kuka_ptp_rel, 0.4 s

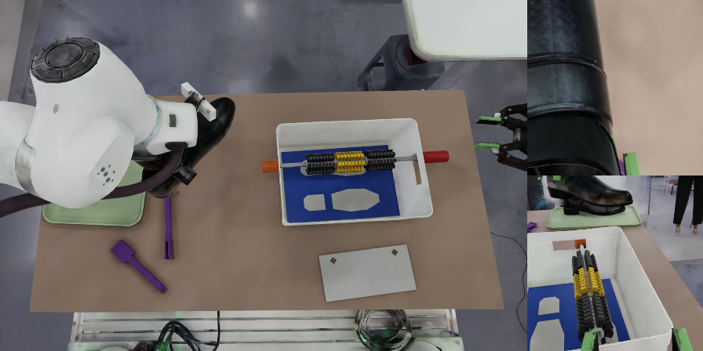R joints -58 18 27 -115 62 86 -136, 538 -458 224, 18 97 -19, 98 -17 8, 50. L joints -14 -5 -10 -115 -8 108 19, 459 166 224, -12 -9 -99, -62 -77 15, 5. Camera 305 3 847, 23 -1 -97, -2 -100 0

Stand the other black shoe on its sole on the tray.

R: GRIP(49.7)
L: PTP_REL {A1 2.46, A2 -1.40, A3 2.56, A4 -4.07, A5 -0.47, A6 3.06, A7 -2.30}
L: GRIP(0.0)
